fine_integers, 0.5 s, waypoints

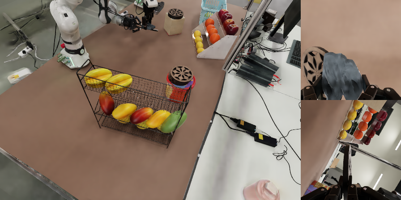R 266 -53 141, 100 6 0, -3 49 87, 10. L 335 -117 203, 0 3 -100, 5 -100 -3, 75. Camera 855 -1143 871, -23 54 -81, 88 47 6
26590,-5336,14123,7826,14431,8731,1028,33533,-11666,20326,-31146,-802,-17,7507

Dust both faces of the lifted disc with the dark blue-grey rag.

26664,-5646,14044,11150,12901,11972,38,33995,-12126,17414,-31438,-951,-46,3533
